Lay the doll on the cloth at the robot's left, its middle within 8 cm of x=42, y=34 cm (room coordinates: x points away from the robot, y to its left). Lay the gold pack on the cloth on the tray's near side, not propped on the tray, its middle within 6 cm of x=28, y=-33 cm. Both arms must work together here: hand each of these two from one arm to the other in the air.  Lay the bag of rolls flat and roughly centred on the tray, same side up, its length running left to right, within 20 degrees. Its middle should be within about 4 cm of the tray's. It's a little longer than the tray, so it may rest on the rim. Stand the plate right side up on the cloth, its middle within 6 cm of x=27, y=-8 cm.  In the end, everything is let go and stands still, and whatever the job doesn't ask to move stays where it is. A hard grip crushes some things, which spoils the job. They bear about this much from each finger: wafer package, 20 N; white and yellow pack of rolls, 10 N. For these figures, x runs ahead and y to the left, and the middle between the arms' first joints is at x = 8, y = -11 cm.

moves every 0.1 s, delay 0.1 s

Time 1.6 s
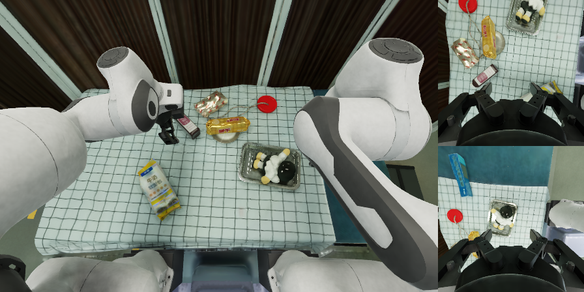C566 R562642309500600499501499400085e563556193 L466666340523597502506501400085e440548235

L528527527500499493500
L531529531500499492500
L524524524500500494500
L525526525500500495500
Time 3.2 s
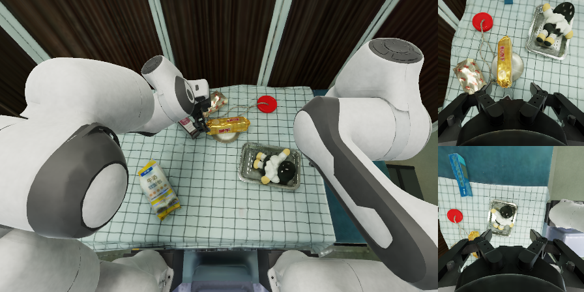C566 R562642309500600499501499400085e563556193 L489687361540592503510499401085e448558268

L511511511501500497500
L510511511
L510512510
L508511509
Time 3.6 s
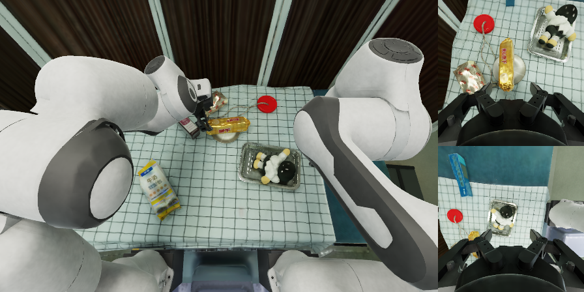C566 R562642309500600499501499400085e563556193 L492689363541591503510499401085e448560271

L506509507
L505507506
L504506505
L504505504
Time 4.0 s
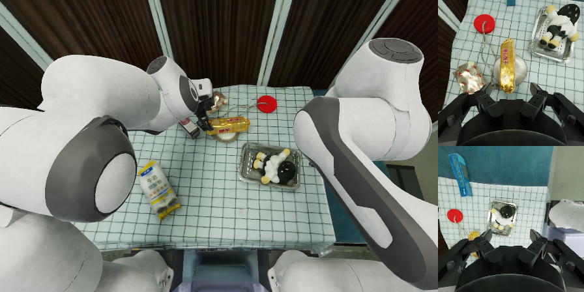C566 R562642309500600499501499400085e563556193 L492690364542591503510499401085e449561272

L503506503
L503506503
L502505502
L502502502
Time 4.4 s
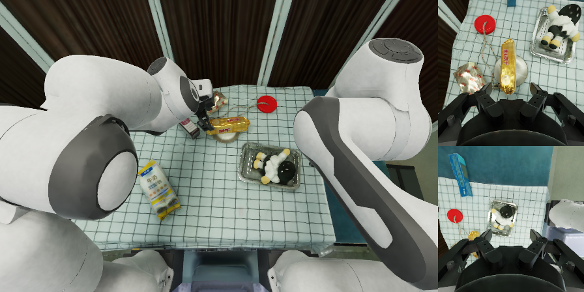C566 R562642309500600499501499400085e563556193 L493691364542591504510499401085e449561273

hold
hold
hold
hold
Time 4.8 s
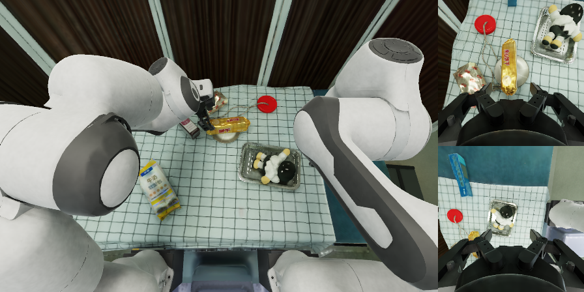C566 R562642309500600499501499400085e563556193 L493691365543590504510500401085e449562274

L500499498
L500499498
L499499498
L499499498
L499499498
L499499498
L503510502
L508521505
L513532506500501500500
L517541508
L519543509
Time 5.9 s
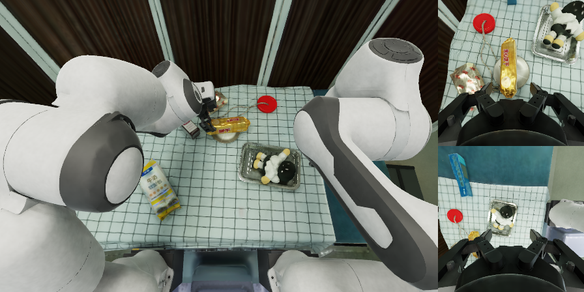C566 R562642309500600499501499400085e563556193 L495695365542590504510500401085e450564276

L519542510
L516535510
L514528509
L510517509
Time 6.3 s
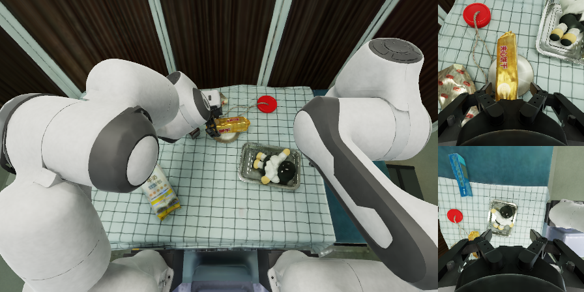C566 R562642309500600499501499400085e563556193 L500708365542591503509499400085e453570283

L506509508
L504504507
L503501507
L502501506500500499460
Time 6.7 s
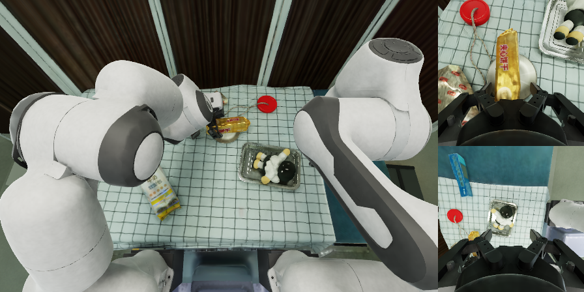C566 R562642309500600499501499400085e563556193 L501710366542591503509499400085e453573286

L502502505500500499460
L502503504500500499460
L501503502500500499474
L501503501500500499490
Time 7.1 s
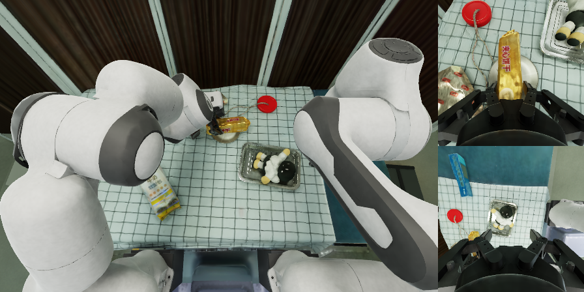C566 R562642309500600499501499400085e563556193 L502709367543590504510500400045e453573286

L500503500
L500503499
L499502499
L499502499
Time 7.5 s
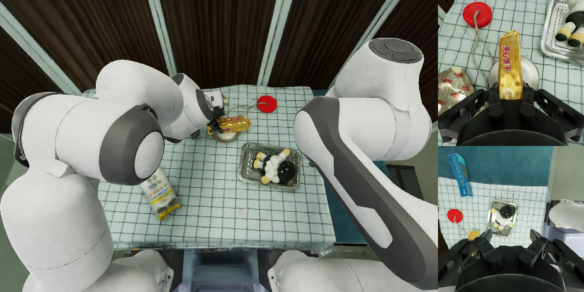C566 R562642309500600499501499400085e563556193 L502709367543590504509500400044e453573286

L499502499
L499502499
L499502499
L499490499
L499477499
L498463498
L496448496
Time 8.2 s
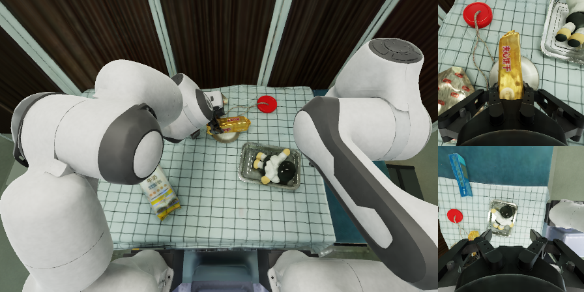C566 R562642309500600499501499400085e563556193 L502709368544590504509500400044e453572285

L495439493
R492503500500500502500 L487437483
R485507499500500505500 L478440472498500503500
R479510499500500507500 L473447464497500504500
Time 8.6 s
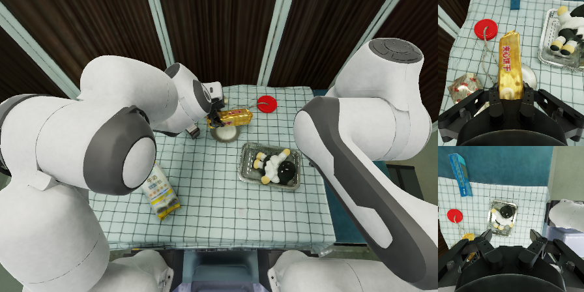C566 R562642309499600499501499400085e563556193 L503697369546589506509501400044e452568281

R467515498500500510500 L466458455497500504500
R460520497500500512500 L462468450497499504500
R457523497500500513500 L461475448497499503500
R455525497499500514500 L463480444498500503500
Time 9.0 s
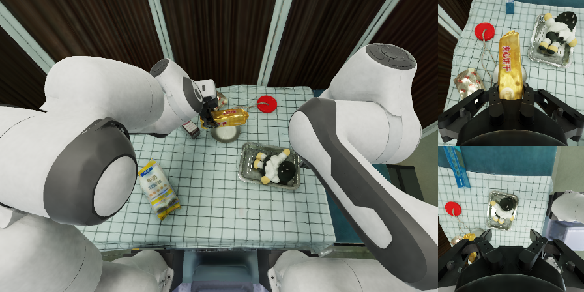C566 R553645309489599500501500400085e565555193 L494688360544589505510500401044e448559270

R454525497499500515500 L466481442
R455525497499500515500 L470481442499502501500
R455526498499499515500 L475481441
R455526498499499515500 L479482439500502500500
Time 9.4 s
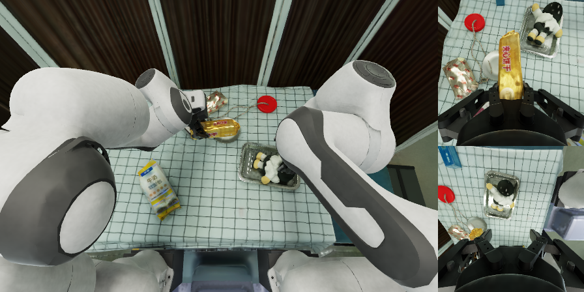C566 R541649308478597500500500400085e567555194 L487688349543590503509499400044e446555262

R457525498498499515500 L482482440
R457526498498499515500 L487483438500502499500
R456526498499499515500 L490483438500503499500
R458526498499499514500 L494484438500503499500
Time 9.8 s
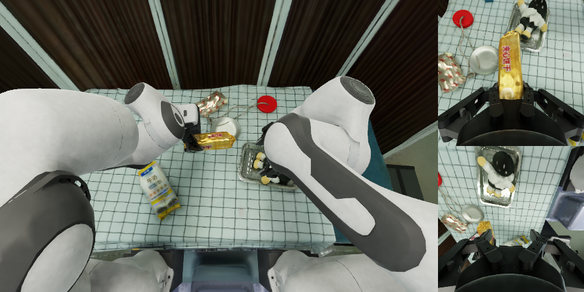C566 R526655308462593501500501400085e571553199 L482687334543590502507499400044e445551250

R460525498499499513500 L498484439
R464523498499498512500 L500485444501503499500
R469521499499499511500 L501485449
R474519499499499509500 L501486456
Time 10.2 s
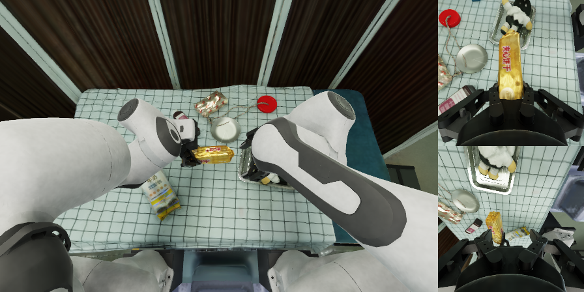C566 R516660307452588500500501400085e573551205 L481686322543590500504498400044e444549241

R481516499499499507500 L500487464
R485514499499499506500 L500488469501501499500
R487513500499499505500 L500489473
R489511500500499504500 L501489475
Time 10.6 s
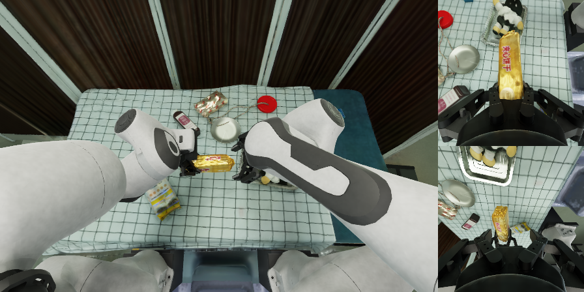C566 R510663307446584500501500400085e573550211 L481686314542591500503499400044e443548233

R489511501500499504500 L501489476501501499500
R489511501500500504500e493496516 L502489477
R489511501500500504500e492496516 L502489477
R491511501 L502490477
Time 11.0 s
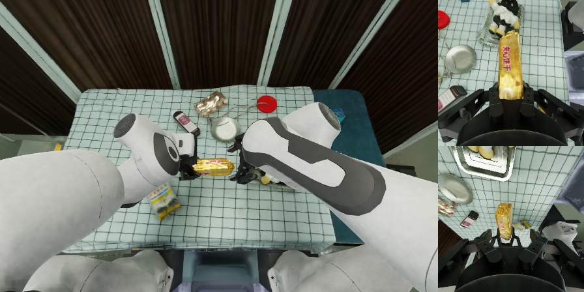C566 R507664307443582500501500400085e573549213 L481686311542591500502499400044e443548230

R493510501 L501490480
R495509501 L501490483
R495508501 L501490486
R496507501 L501490487
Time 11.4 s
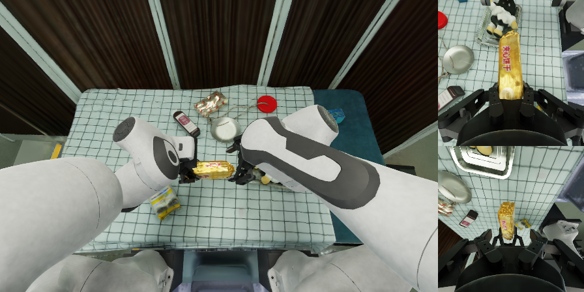C566 R506665307442581500500500400085e572549214 L481685309542591500502499400044e442547228

R496507501 L501491487
R496507501 L501490489
R496506501 L501490494
R497505501 L501490499
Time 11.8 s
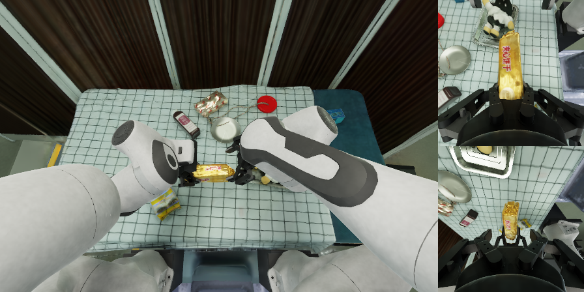C566 R506666307441581500501500400085e572549215 L481685306542591499501499400044e442548225

R498502501 L501493502
R499500502 L500496503
R499498502 L500500502
R500497501 L500502502
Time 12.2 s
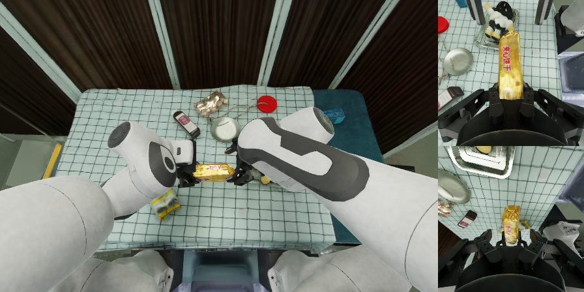C566 R505667307442581499501500400085e571549217 L482682306543590501502500400044e441548221

R500498500 L500503501
L500503501
L500503501
L500503501
L500503501
L500503501
L500502501
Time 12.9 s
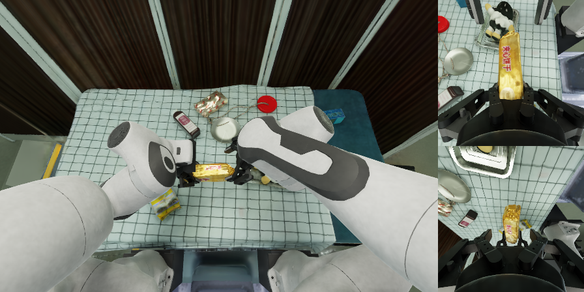C566 R505667307442581500501500400085e571549217 L481683305543590501502500400044e441548221

L500502502
L500500503
L500500503
L501499504
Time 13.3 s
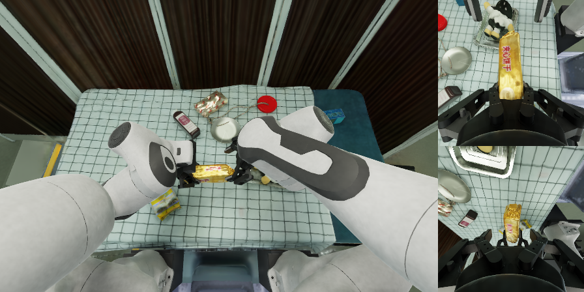C566 R505667307442581500501500400085e571549217 L481683305543590500502499400044e441548222

L500499503
L500499503
hold
hold
hold
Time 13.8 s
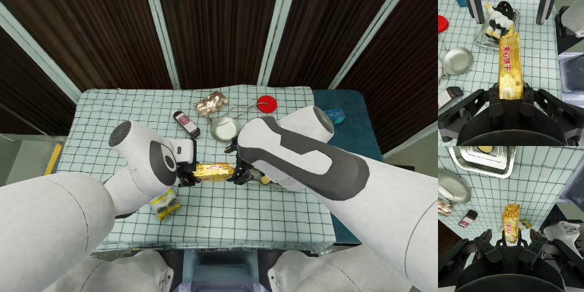C566 R505667307442581500501500400085e571549217 L482683306543590500502499400044e441548222

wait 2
R495508499
R488516498500499500500
R482526498500498499500
R479536499500497497500
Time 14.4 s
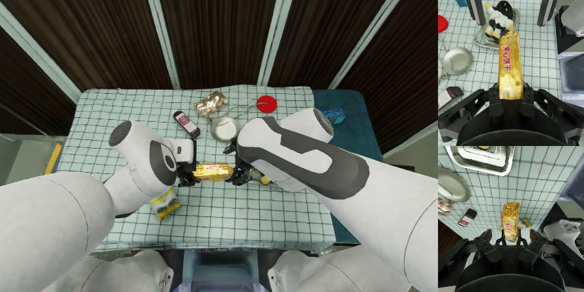C566 R503668306439580500501500400085e570548219 L482683306543590500502499400044e441548222

R479540501500497495500
R480541504500497495500
R481535507500497496500
R482530509500498497500
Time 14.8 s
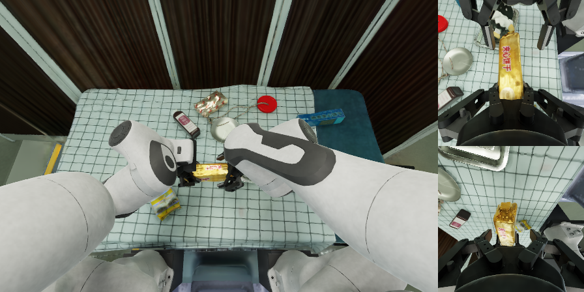C566 R498675304441580499502500400085e566548225 L482683306543590500502499400044e441548222

R487522510500498497500
R492515510501499497500
R494510509
R496507508
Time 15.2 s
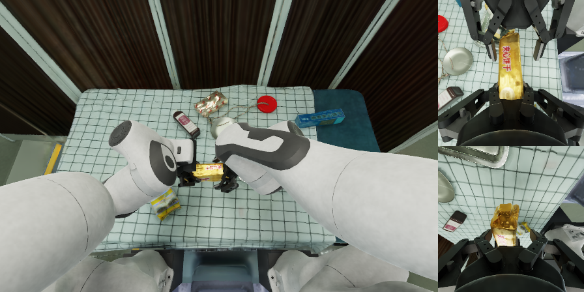C566 R495680304442581497503499400085e562547232 L482683306543590500502500400044e441548222

R496506507501499498460
R496506507501499498460
R496506506501499499460
R497506504500499499474
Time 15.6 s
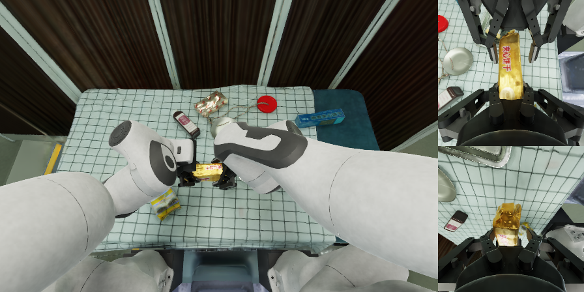C566 R495681306442582498503500400056e561548233 L482683306543590500502500400044e441548222

R498505502500499499488
R499504498
R499502497 L501498500
R500500497 L501498500
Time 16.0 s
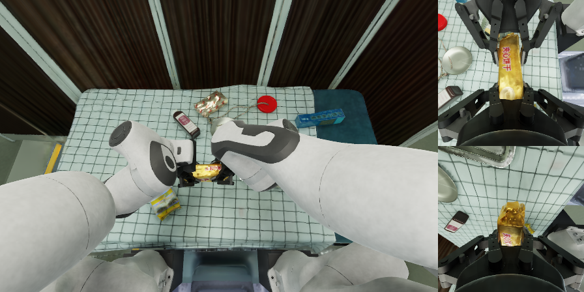C566 R494682307443582498504500400045e560548235 L481684306543590500502499400044e441548223

R500499497 L501498500
R500499497 L501498500
R500499497 L501498500
R500499497 L501498500
R500499497 L501498500500501499540
R500499498 L501498500500501499540
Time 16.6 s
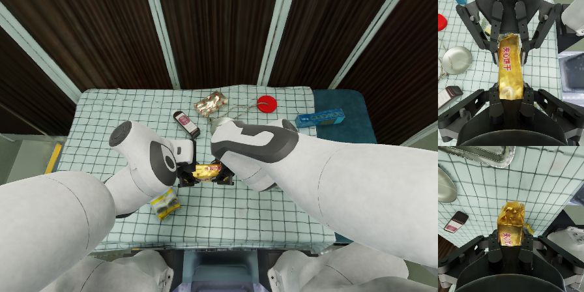C566 R494682307443582498504500400045e559548235 L481684306543590500502499400044e441548223

R500499498 L501498500500501499540
L501499499500501499528
R502498502 L500500497499501500516
R503497503 L499501496
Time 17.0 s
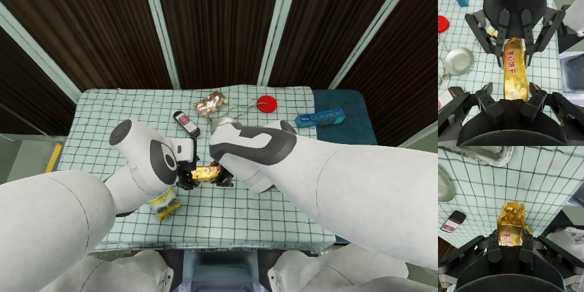C566 R494683305443582497505500400045e559548235 L482683307543590501502500400083e441548223

R502497503 L499501496
R502497503 L499501497
R502497503 L498501498
R502497503 L498501499
